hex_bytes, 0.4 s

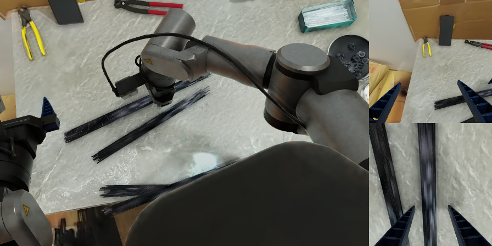R -81 862 278, -19 98 -8, -43 0 90, 59. L -337 645 176, -25 58 77, 96 3 28, 101. Camera 877, 0 97 22, 100 0 0

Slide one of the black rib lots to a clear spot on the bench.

7F68158018008008006C9800800800800800800000
